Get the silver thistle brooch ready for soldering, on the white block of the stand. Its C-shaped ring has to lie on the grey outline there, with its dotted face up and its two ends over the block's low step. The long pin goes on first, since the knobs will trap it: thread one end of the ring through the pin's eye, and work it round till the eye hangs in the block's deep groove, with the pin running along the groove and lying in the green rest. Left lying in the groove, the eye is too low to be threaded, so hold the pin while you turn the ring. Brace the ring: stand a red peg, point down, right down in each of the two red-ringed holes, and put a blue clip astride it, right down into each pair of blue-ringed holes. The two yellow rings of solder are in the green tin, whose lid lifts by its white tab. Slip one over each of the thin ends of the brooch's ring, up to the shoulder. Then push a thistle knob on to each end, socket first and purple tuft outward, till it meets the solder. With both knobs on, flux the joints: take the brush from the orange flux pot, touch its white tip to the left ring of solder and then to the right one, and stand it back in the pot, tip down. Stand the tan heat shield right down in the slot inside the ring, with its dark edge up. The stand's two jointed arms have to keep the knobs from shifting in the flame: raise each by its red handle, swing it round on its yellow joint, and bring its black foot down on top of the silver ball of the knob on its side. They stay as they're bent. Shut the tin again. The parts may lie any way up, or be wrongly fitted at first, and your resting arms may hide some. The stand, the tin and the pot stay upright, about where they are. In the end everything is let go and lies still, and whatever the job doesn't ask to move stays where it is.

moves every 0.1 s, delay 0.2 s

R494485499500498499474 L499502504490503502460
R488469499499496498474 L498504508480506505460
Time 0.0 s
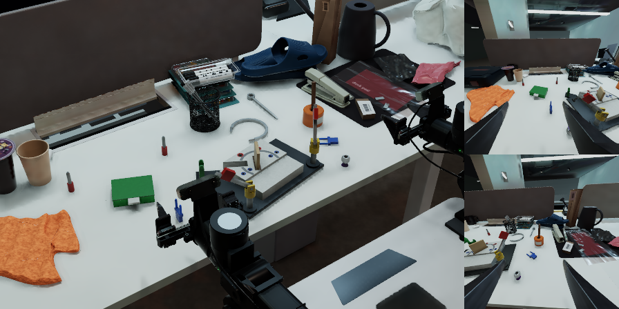C537 R593690543438506579579502562088 L475686465448501585585502552088

R476449497500492497484 L498506513469513508460
R468441497500490495500 L498511517463518510479
R454450495499485492500 L498517519461524509491
R445462494498481489500 L499521518461528508500
R436481492497477488500 L499523518464533504500
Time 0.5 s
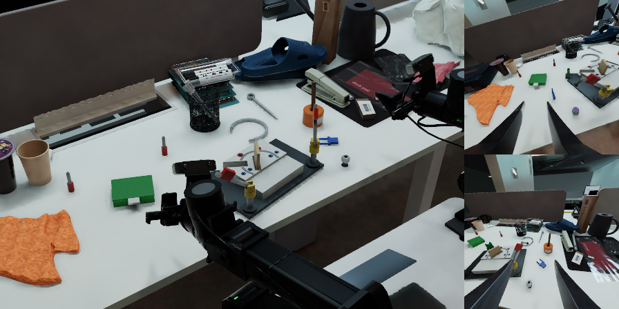C537 R579669541427513568568500573062 L473691470463539584592528528035

R431491489497474488500 L500525518467537501500
R430506489497473489500 L501527519473541496500
R431513489498474491500 L502528519478543492500
R435524489499475493500 L502529520487544485500
R438528489500476494500 L503530520493544480500
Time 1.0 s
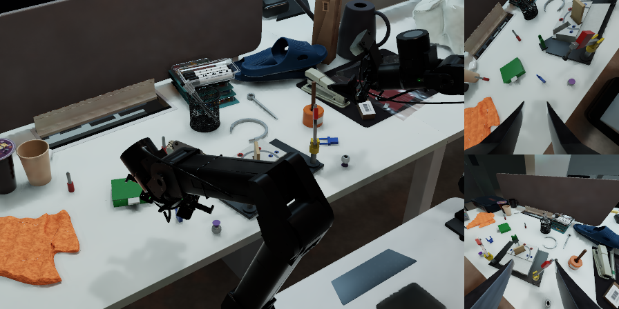C537 R548670537413535534535496594062 L470703479507578562588524460035

R445536491500478496500 L504531521503540474500
R449541492500480497500 L505531523510536469500
R460548493500484499500 L504526518514524472500
R468551494501487500500 L505519514514515477500
R478541496501491501500 L505504508510506487500
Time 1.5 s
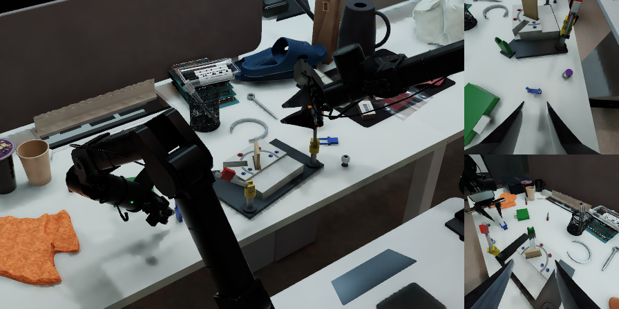C537 R524693533411546503503499600062 L468722490565563542555499416035

R484531496501493502500 L505496503505502493500
R490511497502496503500 L504490500502499496500
R495501497501497502500 L503492500501499496500
R498494498501498502500 L503493500500499496500
R498495498 L503493500500499496500
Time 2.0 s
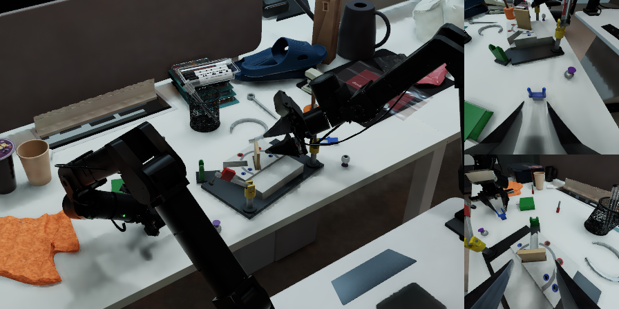C537 R518708532411546496495500600062 L468724492573554542549501413035

R499496499 L503495500
R499496499 L501497500
R499496499
R499496500
R499497500
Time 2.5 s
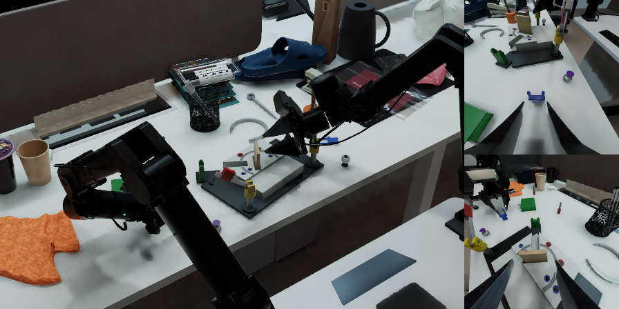C537 R518707532411546495494499600062 L469722492574551543550500414035

R499498500
hold
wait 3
R496505499500501499500 L504507501
R491510498501501497500 L507514503
R489516498501502495500 L508518504
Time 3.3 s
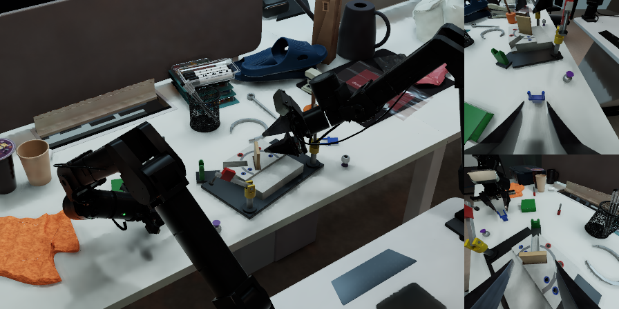C537 R517706532411545495494499600062 L469723492574551543550500414035

R490519499500502494500 L509519506
R495515500499502495500 L505512504
R499510501499501497500 L502505502
R501506501
R502506501
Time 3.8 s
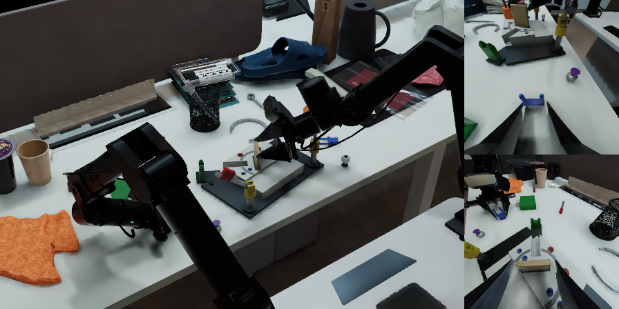C537 R513710531412548496494498600062 L472729493575551543550500413035

R502506501
R502506501
R502505501
R501504501
R501503501
hold
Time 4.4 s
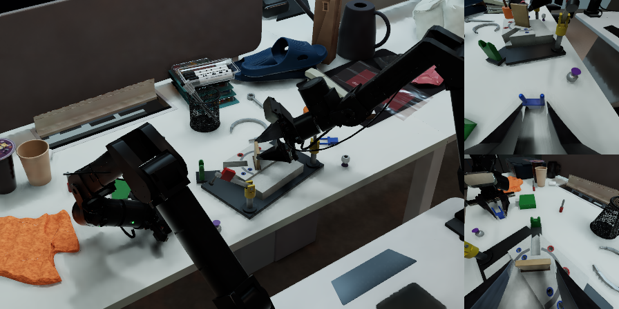C537 R513711531413549496494498600062 L472729493574551543550500413035

hold
hold
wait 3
R500500500500500500479 L499500500500500501476
R500500500500500500479 L500500500500500501476
R500500500500500500487 L500501500500500501487
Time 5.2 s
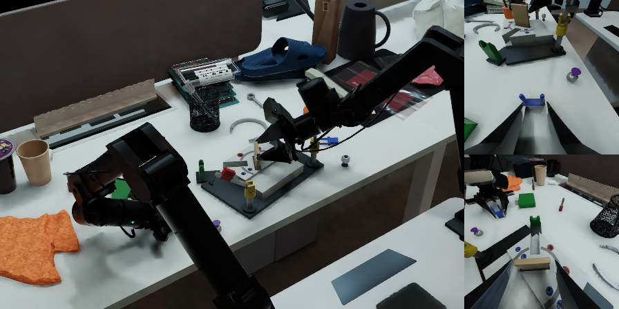C537 R513712531413549496495498600054 L472729493574551543550500414025

R500500500500500499491 L500501500500500500492
R500500500500500499491 L500501500500500500492
R500500500500500499491 L500500500500500500492
hold
hold
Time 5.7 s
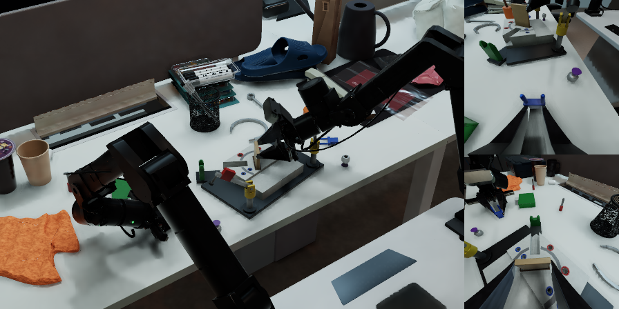C537 R513712531413550496495498600050 L472729493574551543550500414019

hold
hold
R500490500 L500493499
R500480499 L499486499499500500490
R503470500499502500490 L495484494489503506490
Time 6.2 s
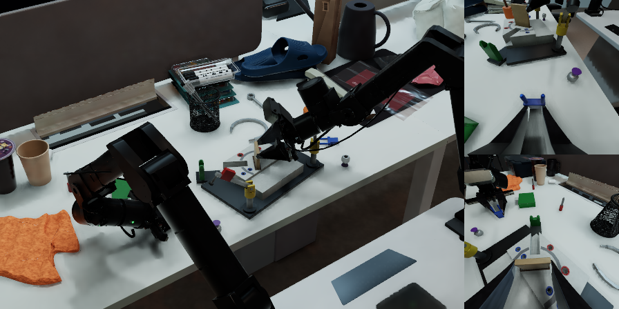C537 R513711531414551496495499600050 L472729493574551543550500414019

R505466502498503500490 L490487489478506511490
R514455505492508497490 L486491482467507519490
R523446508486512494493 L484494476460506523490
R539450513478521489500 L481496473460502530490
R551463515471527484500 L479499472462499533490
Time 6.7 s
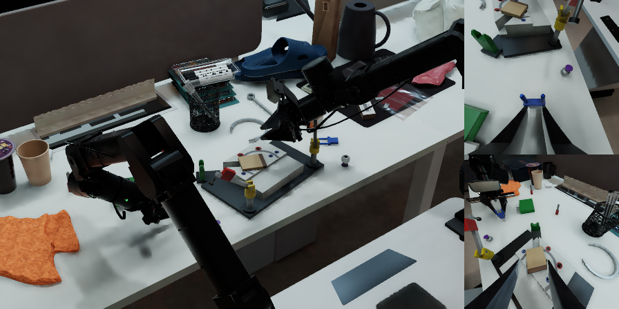C537 R518693533416554500504506600040 L466723489562576516545482413019

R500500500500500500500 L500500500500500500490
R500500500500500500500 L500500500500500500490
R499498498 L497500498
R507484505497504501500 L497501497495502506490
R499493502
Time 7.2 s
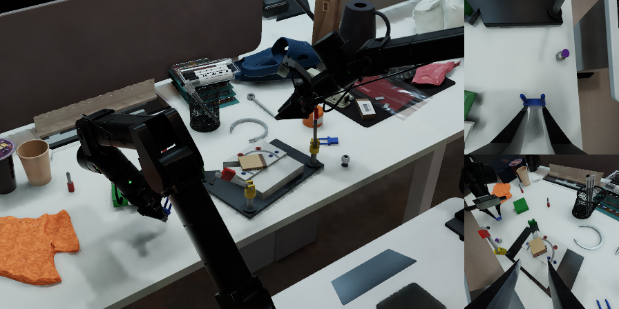C537 R527686536422563504520519596040 L463723484547588497549471418019

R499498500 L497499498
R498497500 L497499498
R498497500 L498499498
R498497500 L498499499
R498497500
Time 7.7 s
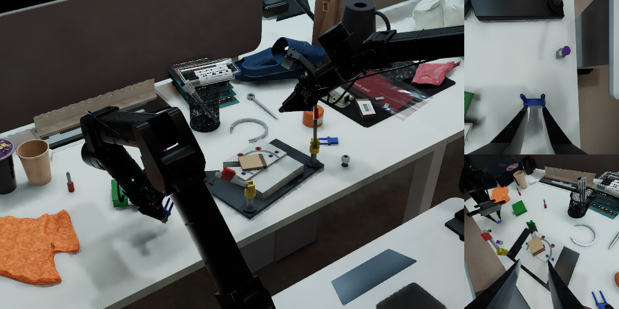C537 R527685536422563504521520596040 L463723484546589496548471417019

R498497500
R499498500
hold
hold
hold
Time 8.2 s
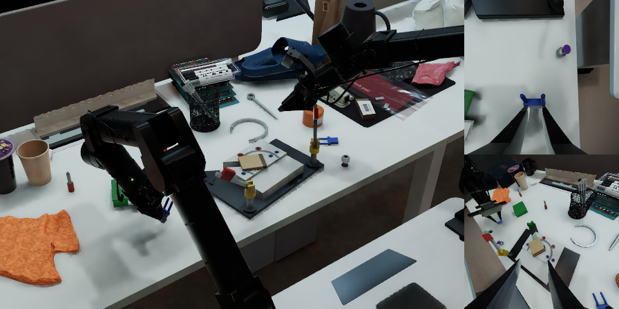C537 R527684536421562504521520596040 L463722484546589496548471417019

R491517497504493493523
R482534493509486486523
R474558487513476477514 L495497495493499508490
R471568485516469473500 L490494490487498516490
R477560488514471477500 L485494485481496528490
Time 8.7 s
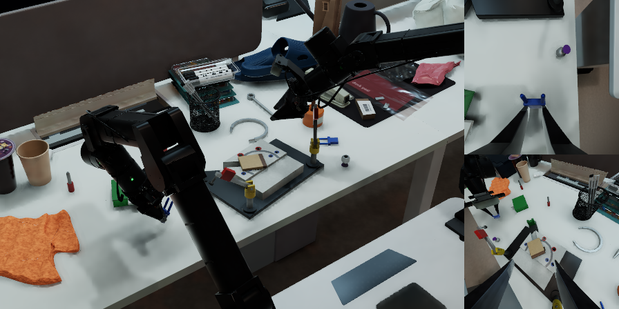C537 R520694534430571498508511599063 L462722484544590494550470419019

R486547489510476481500 L481496482479494535490
R495524495506487489500 L477504481481492541490
R502511497503494495500 L474510482485491544490
R505503499501498498500 L476514486491492541490
R503502500 L478516490496493536490
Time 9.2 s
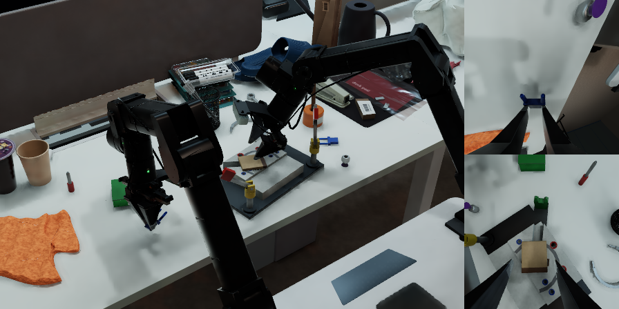C537 R512712530450586489478499598063 L455722474495594466569478431019

R503502499 L484517496500495523490
R503502499 L489517501501497512490
R503502499 L494510503501499505490
R503502499 L497506502
R502501500 L498503501
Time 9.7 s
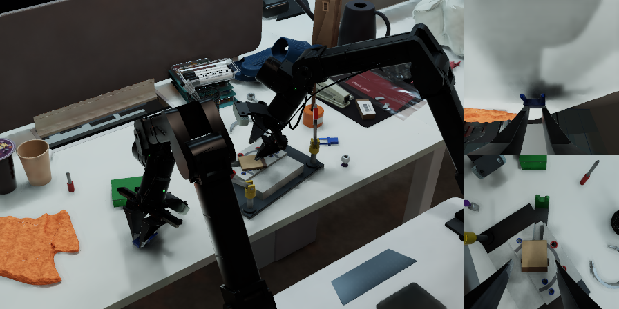C537 R512712530451586489477499597063 L450729472469587461577499436019

L498502500
L498502500
L498502500
L499502501
L499502501
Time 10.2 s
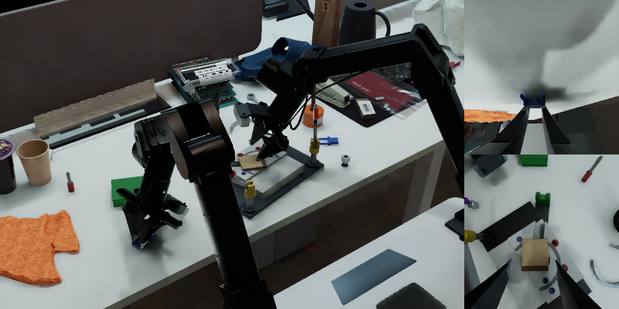C537 R513713530451587489477499597063 L449729472468587461577500436019

hold
hold
hold
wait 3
R498507500 L501501500501500500515
R496515499 L500501500501500500515
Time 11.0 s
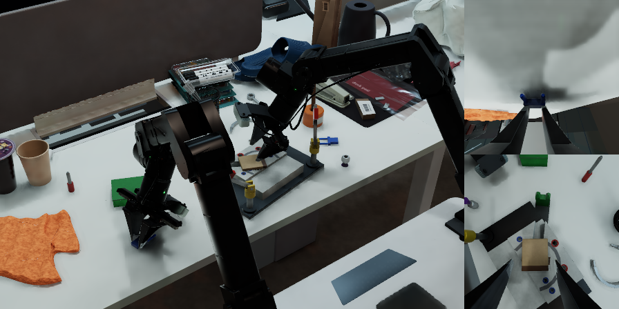C537 R513713530451587489477499597063 L449729472467586461577500436019

R495520499 L502489503501500500512
R494524498500499499500 L504478507
R495516499 L503479504
R497508499 L503485497
R498503499 L501491495
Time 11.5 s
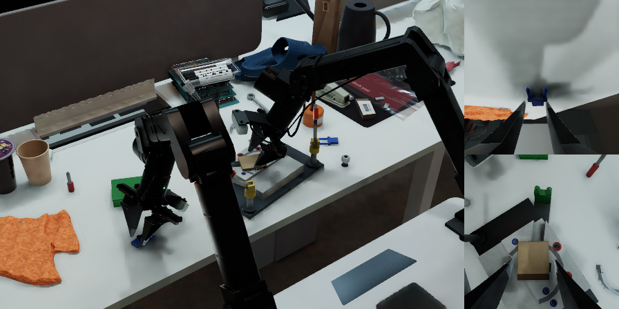C537 R512719530452587489477499597063 L450726474468587463577501436033

R498503499 L501491496
R498503499 L500491496
R499503499 L500492496
R499503499 L500494497
R500502499 L499496498
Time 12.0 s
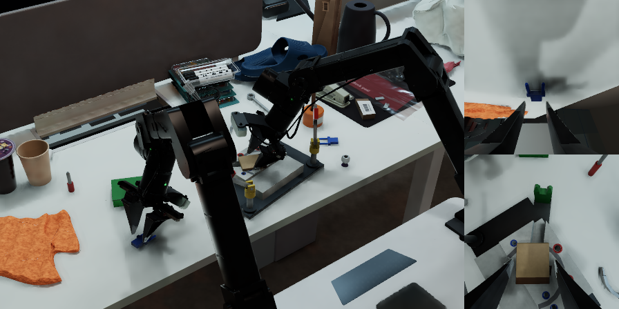C537 R511719530451587489477499597063 L450725473469587462577500436033

R500502500 L499497499
hold
hold
hold
hold
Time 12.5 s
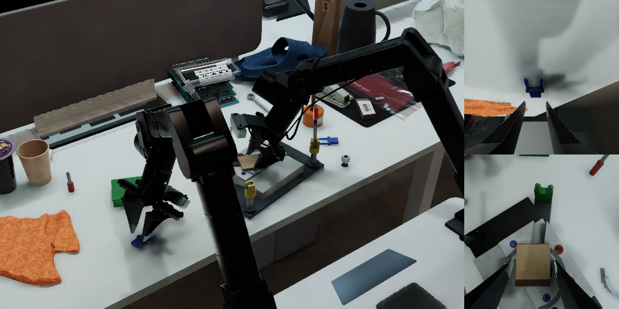C537 R511720530452587489476499597063 L450724473468586461577500436033

R500500500500500500477
R500500500500500500477
R500500500500500500486
R500500500500500500492
R500500500500500500492
R500500500500500500492
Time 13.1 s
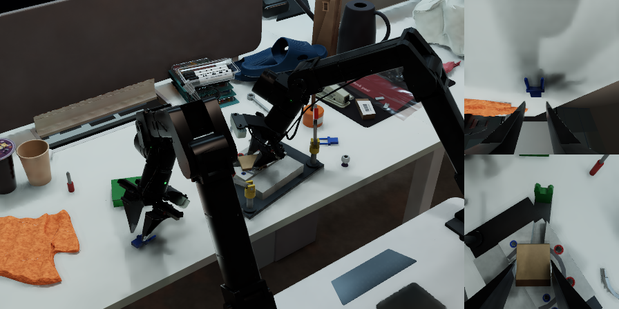C537 R511720530452587489476499597050 L450724473468586461577500436033

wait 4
R501490500
R501481500
R510467503498508498490
R518457506497516495490
R531447510494527492490
R540443512492535489490
R548444513491541488490
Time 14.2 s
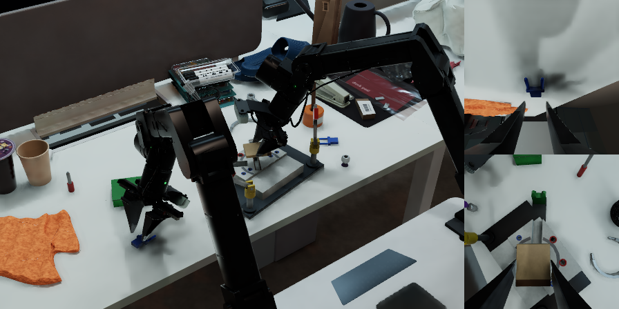C537 R516706532455589494492503600050 L450724473468586461577500436033

R552448513491545487490
R555457513492547487490
R556464513493548488490
R557475514495549489490
R557482515497550490490
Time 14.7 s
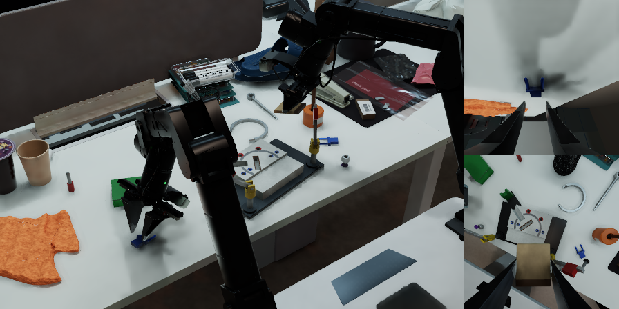C537 R537683538473596508556509582050 L450724473468586461577500436033

R556492515500550491490
R555499515502549492490
R555512516504549493490
R556520517506549493490
R553531518509549494490
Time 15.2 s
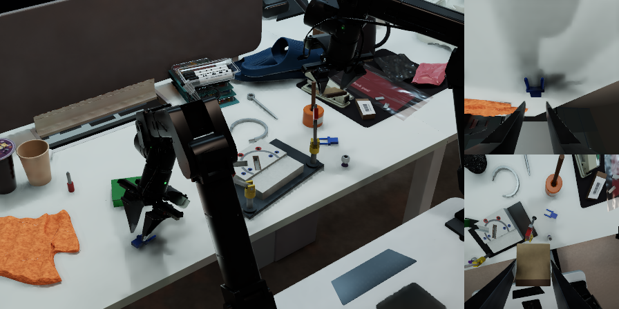C537 R561681546498598519598498521050 L450724473468586461577500436033

R551538519511548495490
R547545519513544496490
R545548519514541497490
R540552518515537497490
R538554517516534497490
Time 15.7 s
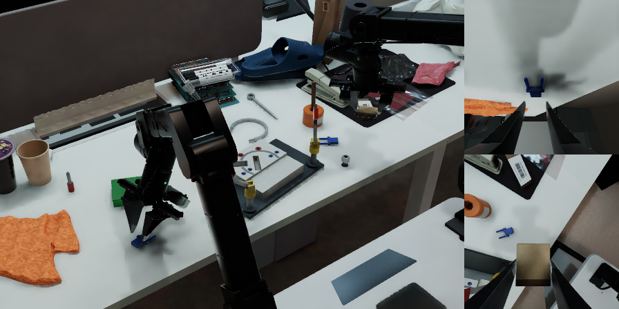C537 R584702553524594523587489453050 L450724473468586461577500436033

R533551516515529497490
R529548515514525497490
R518536511510515498490
R509526507506508498490
R504511505504503499490
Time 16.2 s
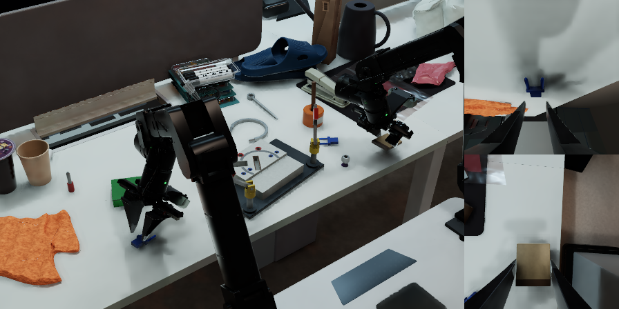C537 R599727558538589526560497420050 L450724473468586461577500436033

R505503503503502498490
R503500501
R503500500
R503500500
R503500500
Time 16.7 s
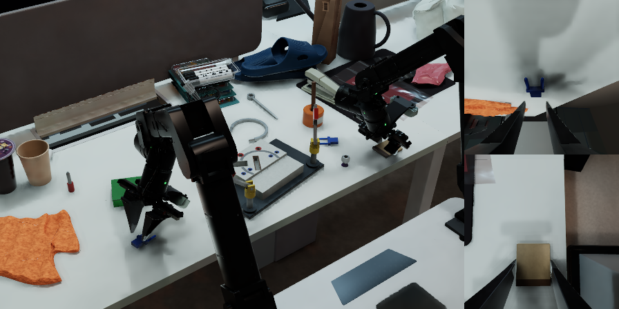C537 R599730560539588528559500419050 L450724473468586461577500436033

R502500500
R502500500
hold
hold
hold
R501500499500500499515
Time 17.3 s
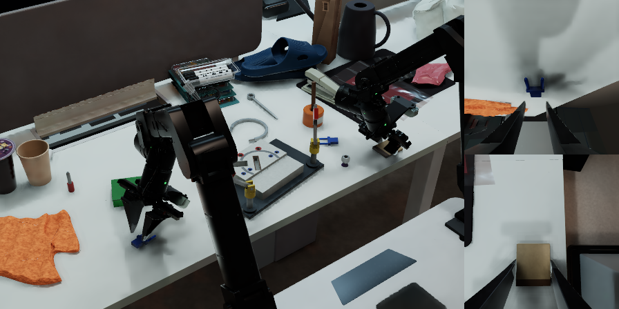C537 R599730560539588528558500419050 L450724473468586461577500436033

R501500499500499499515
R501500499499500500511
hold
hold
R498500499
